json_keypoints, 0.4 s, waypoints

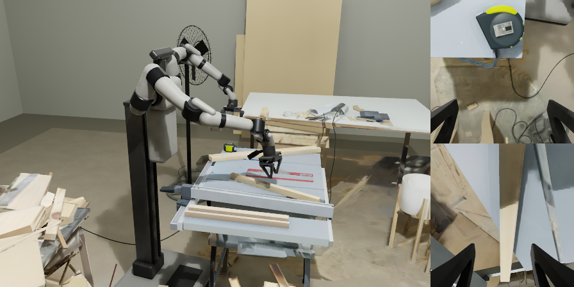R 571 -55 90, 22 -5 -97, 25 97 1, 55. L 208 453 154, 3 -17 -99, -99 -15 0, 89. Camera 886 -1646 819, -33 88 -34, 94 35 0
{"right": {"points": [544.3, -48.8, 206.8, 561.4, -90.9, 89.6, 580.5, -18.5, 90.3]}, "left": {"points": [205.0, 472.8, 271.8, 154.3, 444.6, 153.5, 261.7, 460.9, 153.5]}}

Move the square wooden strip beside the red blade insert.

{"right": {"points": [547.0, -41.3, 205.8, 563.0, -85.2, 88.9, 583.2, -11.4, 88.9]}, "left": {"points": [204.9, 472.8, 271.8, 153.8, 444.5, 153.5, 262.5, 461.1, 153.6]}}
